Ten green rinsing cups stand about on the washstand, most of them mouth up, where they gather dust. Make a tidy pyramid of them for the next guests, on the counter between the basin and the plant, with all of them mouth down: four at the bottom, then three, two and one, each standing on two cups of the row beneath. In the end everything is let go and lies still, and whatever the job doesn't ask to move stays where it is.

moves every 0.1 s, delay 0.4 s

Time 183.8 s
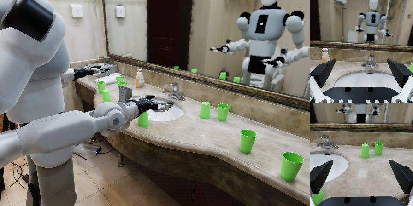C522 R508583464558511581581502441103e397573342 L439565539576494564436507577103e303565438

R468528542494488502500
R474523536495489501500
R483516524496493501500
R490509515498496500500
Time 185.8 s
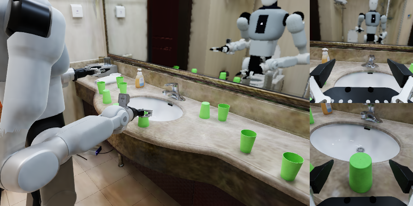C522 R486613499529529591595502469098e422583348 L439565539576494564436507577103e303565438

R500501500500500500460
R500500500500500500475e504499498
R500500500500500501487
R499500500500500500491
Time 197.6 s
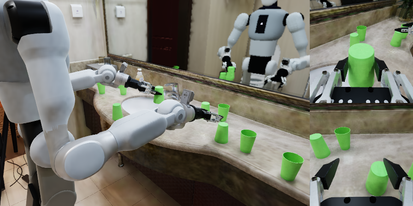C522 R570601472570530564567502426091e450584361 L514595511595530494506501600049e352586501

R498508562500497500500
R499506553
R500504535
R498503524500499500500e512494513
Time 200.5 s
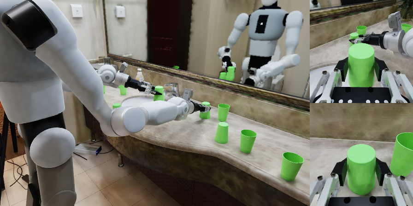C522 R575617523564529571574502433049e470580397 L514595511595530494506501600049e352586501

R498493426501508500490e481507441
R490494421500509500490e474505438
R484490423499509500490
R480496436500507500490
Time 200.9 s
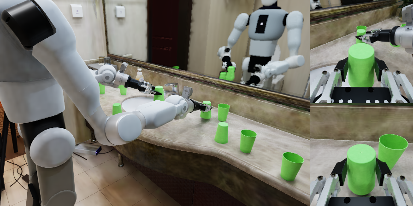C522 R574611507568529568570502429049e466582384 L514595511595530494506501600049e352586501

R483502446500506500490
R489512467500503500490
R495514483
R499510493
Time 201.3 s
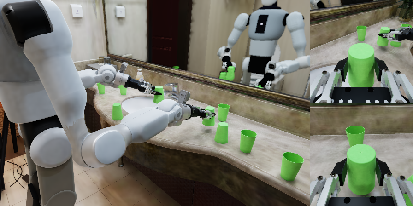C522 R570608479576529559561502421049e457584365 L514595511595530494506501600049e352586501

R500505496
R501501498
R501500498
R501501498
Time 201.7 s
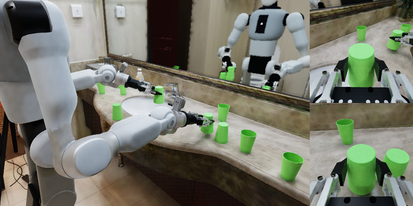C522 R566612470577529557559502419049e451583357 L514595511595530494506501600049e352586501

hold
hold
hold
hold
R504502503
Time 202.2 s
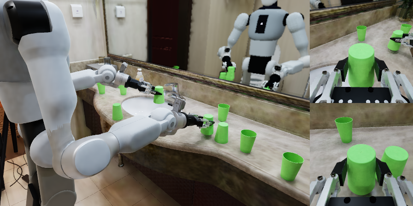C522 R566612470577528557559502419049e451583357 L514595510595530494506501600049e352586501

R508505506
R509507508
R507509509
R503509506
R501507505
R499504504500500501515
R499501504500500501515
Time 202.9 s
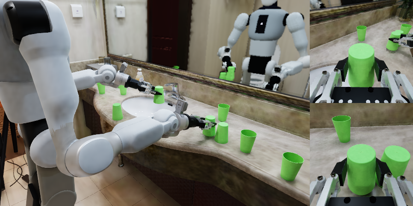C522 R570615471577529557559501419049e452584359 L514595510595530494506501600049e352586501

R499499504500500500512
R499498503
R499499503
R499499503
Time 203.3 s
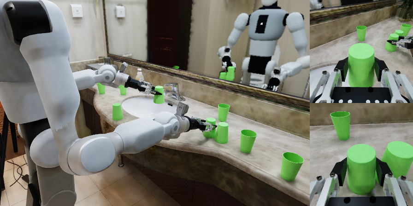C522 R570618471577529556559501419055e453584361 L514595510595530494506501600049e352586501

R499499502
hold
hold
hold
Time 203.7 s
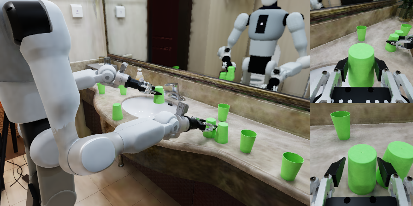C522 R570618472577529556559501419063e453584361 L514595510595530494506501600049e352586501

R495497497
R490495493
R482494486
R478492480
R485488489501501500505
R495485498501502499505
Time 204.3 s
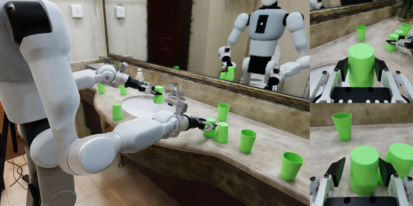C522 R568616472577529557559502419063e451584359 L514595510595530494506501600049e352586501

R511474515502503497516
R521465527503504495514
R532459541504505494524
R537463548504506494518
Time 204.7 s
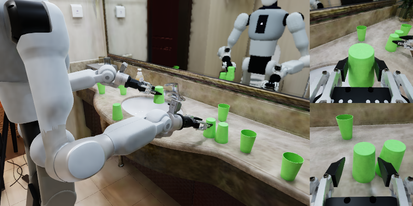C522 R562612468578528556558502418066e449584357 L514595510595530494506501600049e352586501

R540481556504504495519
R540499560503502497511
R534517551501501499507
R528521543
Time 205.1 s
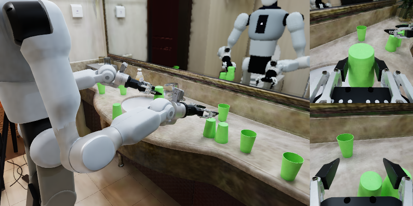C522 R574598481584520551551501414092e455585371 L514595510595530494506501600049e352586501

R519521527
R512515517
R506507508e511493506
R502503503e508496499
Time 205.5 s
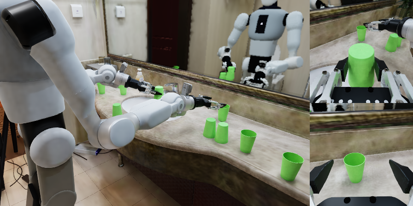C522 R587601501585515550550502413103e464583392 L514595510595530494506501600049e352586501

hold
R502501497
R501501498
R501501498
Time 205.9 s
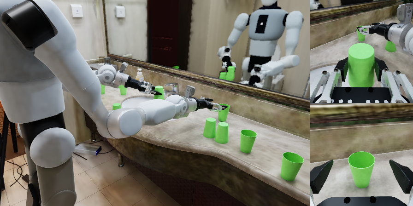C522 R590605506585516550550502413103e468581399 L514595510595530494506501600049e352586501

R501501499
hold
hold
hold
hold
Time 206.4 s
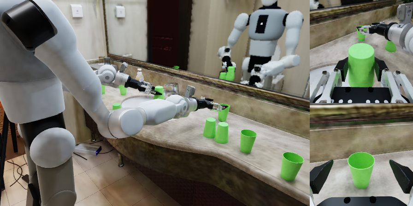C522 R590605506585516550550502413103e469580398 L514595510595530494506501600049e352586501

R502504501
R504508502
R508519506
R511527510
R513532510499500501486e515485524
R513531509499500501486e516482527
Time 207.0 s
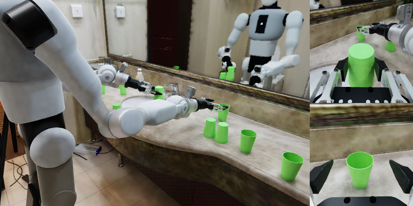C522 R591606505586516549550502413103e470579400 L514595510595530494506501600049e352586501

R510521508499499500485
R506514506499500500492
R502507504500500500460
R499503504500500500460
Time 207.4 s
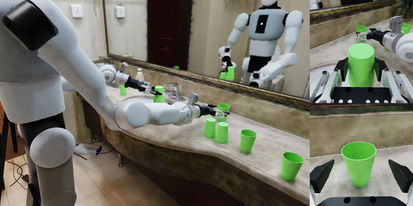C522 R596617508586515549550502413092e474576407 L514595510595530494506501600049e352586501

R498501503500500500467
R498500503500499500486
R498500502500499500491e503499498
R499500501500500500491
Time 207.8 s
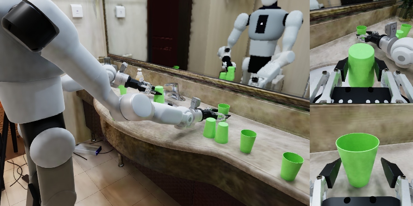C522 R598621509586516549550502413057e476572412 L514595510595530494506501600049e352586501

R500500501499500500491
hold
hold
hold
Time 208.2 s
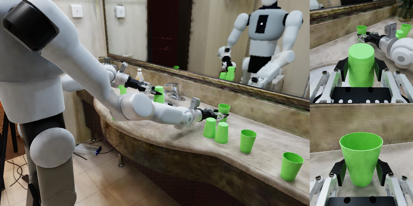C522 R598621509586516549550501413053e476572412 L514595510595530494506501600049e352586501

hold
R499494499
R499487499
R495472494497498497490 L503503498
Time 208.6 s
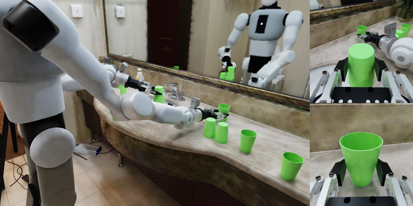C522 R598621509586516549550501413053e477572412 L514595510595530494506501600049e352586501

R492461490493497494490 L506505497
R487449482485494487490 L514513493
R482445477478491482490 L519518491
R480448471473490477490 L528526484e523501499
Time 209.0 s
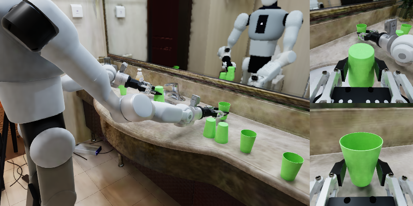C522 R597615509585517550550499414053e477573406 L514596511595530494506501600049e353586500

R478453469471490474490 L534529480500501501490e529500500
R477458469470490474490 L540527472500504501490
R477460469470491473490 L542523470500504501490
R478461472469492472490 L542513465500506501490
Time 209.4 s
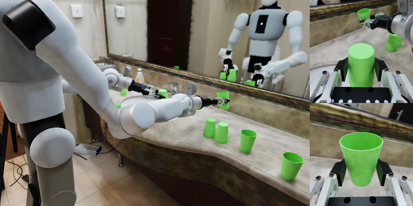C522 R591595501584512554554462425053e481572385 L521602507595530494506501600049e360587499

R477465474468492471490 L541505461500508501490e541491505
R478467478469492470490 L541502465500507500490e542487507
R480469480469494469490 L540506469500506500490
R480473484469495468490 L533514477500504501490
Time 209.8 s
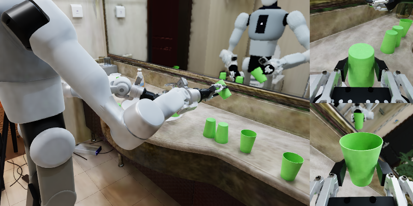C522 R583580489580506559537417458053e488561362 L537610493594531488512501599049e374586497

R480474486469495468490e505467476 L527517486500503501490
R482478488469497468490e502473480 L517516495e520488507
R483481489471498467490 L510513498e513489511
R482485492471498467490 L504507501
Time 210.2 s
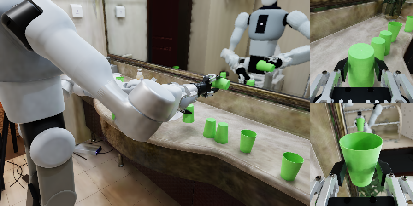C522 R575569480576500565496400504053e493545347 L553611480593530479521501598049e389582498

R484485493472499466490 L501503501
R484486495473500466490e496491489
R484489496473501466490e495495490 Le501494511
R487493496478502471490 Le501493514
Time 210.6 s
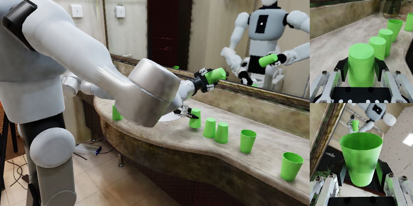C522 R568562476572494569451425545053e495534340 L558616478593531478522501597049e396578499

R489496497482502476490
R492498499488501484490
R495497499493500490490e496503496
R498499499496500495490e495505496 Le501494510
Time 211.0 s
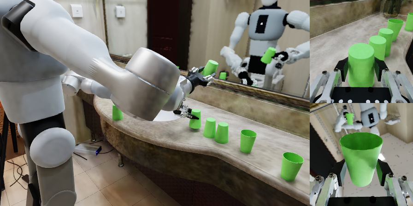C522 R563556473568487572427477565053e494530337 L558616478593531478522501597049e396577500

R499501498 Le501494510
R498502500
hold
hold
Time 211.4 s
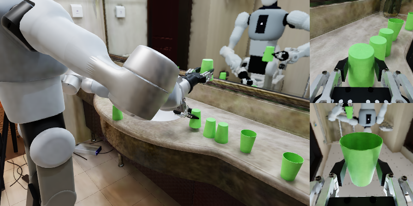C522 R562554473566485573426499567053e494530336 L558616478593530478522502597049e397576502

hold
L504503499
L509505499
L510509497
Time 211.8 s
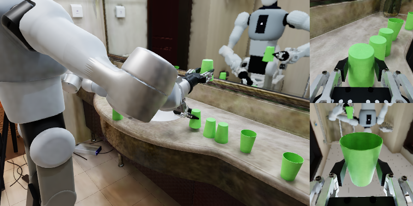C522 R561555473566485573426499567053e493530335 L558616478593531478522501597049e397575503

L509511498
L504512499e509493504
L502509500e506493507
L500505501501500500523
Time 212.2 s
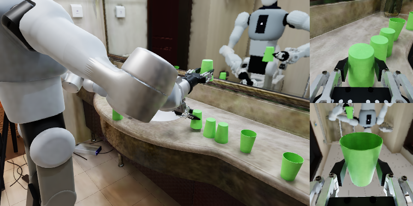C522 R561555473566485573426499567053e493530335 L560617478593530478522502597049e400574503

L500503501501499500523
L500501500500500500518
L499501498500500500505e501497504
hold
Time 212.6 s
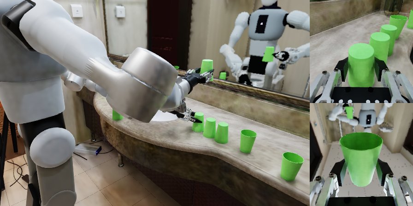C522 R561555473566485573426499567053e493530335 L562620477593530478522501597051e402573503

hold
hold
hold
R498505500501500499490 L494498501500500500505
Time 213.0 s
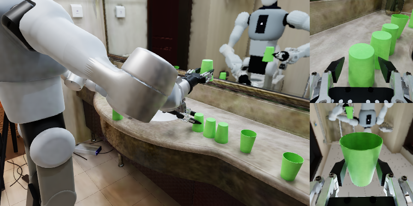C522 R561555473566485573426499567053e493530335 L561621478593531479522501598070e402572504

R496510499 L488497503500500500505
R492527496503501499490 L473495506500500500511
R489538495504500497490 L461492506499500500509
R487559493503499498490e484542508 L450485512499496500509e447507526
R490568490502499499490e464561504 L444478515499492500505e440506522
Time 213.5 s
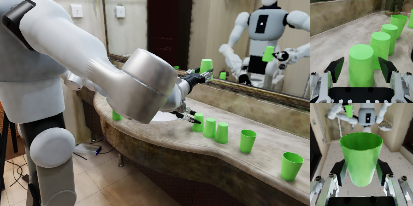C522 R560556473566483574425499566053e492533336 L560620479593530479522500598074e398573507

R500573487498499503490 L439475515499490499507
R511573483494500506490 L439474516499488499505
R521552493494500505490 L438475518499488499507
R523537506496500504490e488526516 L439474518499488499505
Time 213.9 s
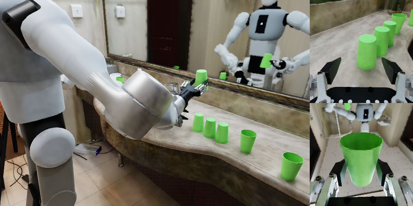C522 R555572473562474574423500564053e488544339 L541616487594531486514500599085e380575514

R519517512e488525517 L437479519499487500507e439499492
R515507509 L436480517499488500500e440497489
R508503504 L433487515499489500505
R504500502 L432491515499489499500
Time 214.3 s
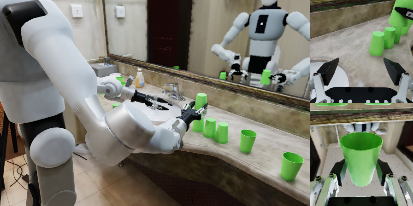C522 R559595471561485578421499562053e479558342 L516607499595531505495500600093e355576517

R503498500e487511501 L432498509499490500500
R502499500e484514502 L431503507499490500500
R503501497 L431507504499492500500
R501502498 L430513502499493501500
